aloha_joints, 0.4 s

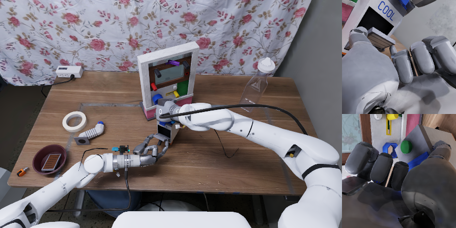R joints 6 -44 -74 -115 -68 18 42, 561 8 179, 58 -30 -76, -48 -88 -1, 70, tips -48 -129 235, -47 -216 236, -13 -144 135, 8 -147 132, 29 -154 129. L joints 41 55 52 -88 161 42 35, 476 60 118, 86 -45 24, -46 -89 -3, 58, tips -66 132 226, -67 202 227, -25 147 126, -5 153 128, 13 161 121. Camera -9 17 968, 59 -1 -81, 1 -100 2
[0.714, 0.960, 0.911, -1.538, 2.808, 0.740, 0.610, 0.60, -0.066, 0.132, 0.226, -0.067, 0.202, 0.227, -0.025, 0.147, 0.126, -0.005, 0.153, 0.128, 0.013, 0.161, 0.121, 0.107, -0.773, -1.298, -2.010, -1.179, 0.316, 0.733, 0.74, -0.048, -0.129, 0.235, -0.047, -0.216, 0.236, -0.013, -0.144, 0.135, 0.008, -0.147, 0.132, 0.029, -0.154, 0.129]

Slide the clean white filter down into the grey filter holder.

[0.739, 0.986, 0.909, -1.549, 2.813, 0.764, 0.592, 0.65, -0.066, 0.131, 0.226, -0.067, 0.204, 0.227, -0.025, 0.147, 0.126, -0.005, 0.153, 0.128, 0.013, 0.161, 0.121, 0.107, -0.773, -1.298, -2.010, -1.179, 0.316, 0.733, 0.29, -0.049, -0.129, 0.235, -0.047, -0.216, 0.236, -0.013, -0.144, 0.134, 0.008, -0.147, 0.132, 0.029, -0.154, 0.129]
